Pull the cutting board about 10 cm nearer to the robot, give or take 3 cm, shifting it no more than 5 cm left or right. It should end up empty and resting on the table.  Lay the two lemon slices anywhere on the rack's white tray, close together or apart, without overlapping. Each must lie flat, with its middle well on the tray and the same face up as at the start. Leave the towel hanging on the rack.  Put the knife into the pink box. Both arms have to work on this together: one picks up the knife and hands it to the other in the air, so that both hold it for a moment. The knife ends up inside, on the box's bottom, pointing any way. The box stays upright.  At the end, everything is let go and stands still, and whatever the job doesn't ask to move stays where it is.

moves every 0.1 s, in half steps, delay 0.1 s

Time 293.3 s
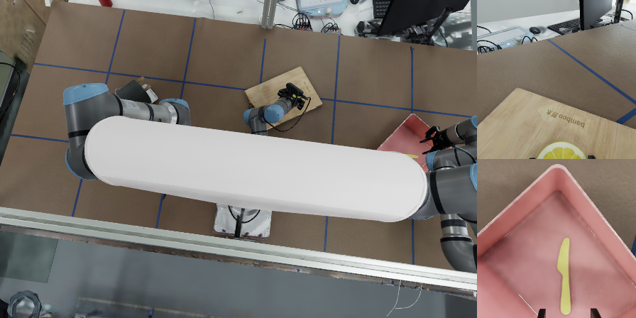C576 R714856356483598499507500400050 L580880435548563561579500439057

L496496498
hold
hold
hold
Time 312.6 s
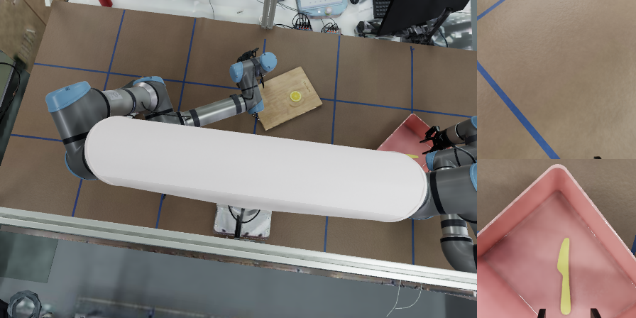C576 R714856356483598499507500400050 L516881450474594522582509557068

L667528476521610484500
L680520464527616484500
L687508454533618483500
L686496442539616485500
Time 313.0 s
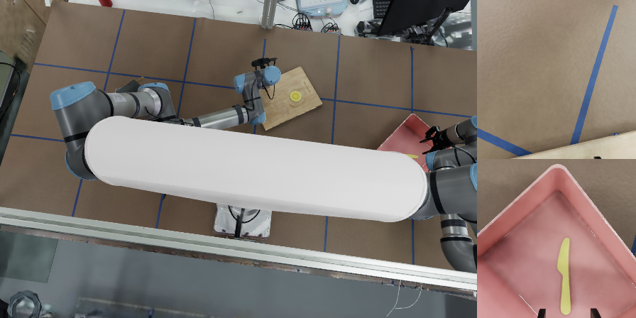C576 R714856356483598499507500400050 L537884447495592538599499515068

L679484432543612484500
L666474425547604486500
L650466423547592488500
L630462425547580488500
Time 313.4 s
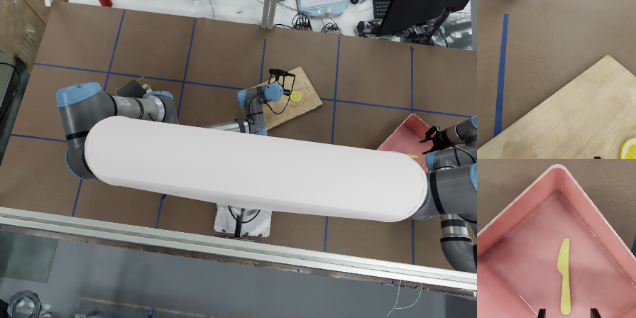C576 R714856356483598499507500400050 L558882439522584550595494468068

L606462431543566490500
L583466441536552493500
L556474455528536494500
L534484471518522496500
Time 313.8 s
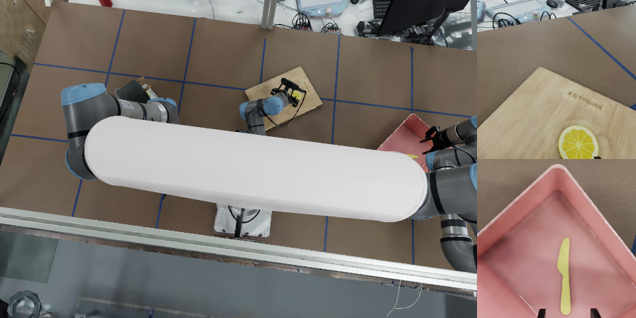C576 R714856356483598499507500400050 L571877431540574555582498443068

L517492485510512499500
L507498493506506499500
hold
hold
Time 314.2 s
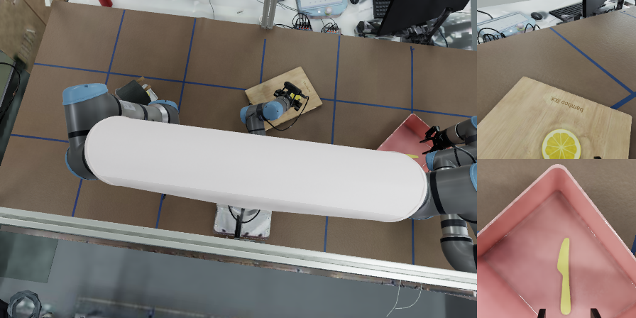C576 R714856356483598499507500400050 L573876429543571556579500439068

hold
L498504500
hold
hold
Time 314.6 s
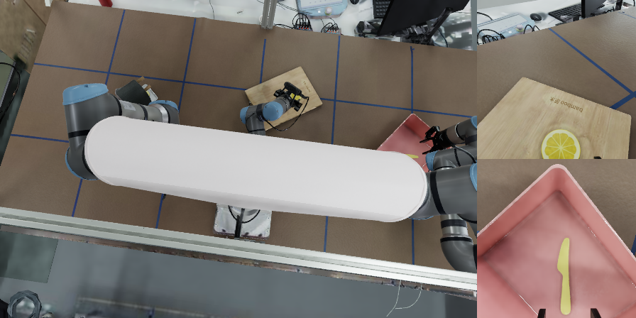C576 R714856356483598499507500400050 L573876429543571556579500439068

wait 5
L507506507
L511516513502500498500
L518522519
L524524524
L526526528504500496500
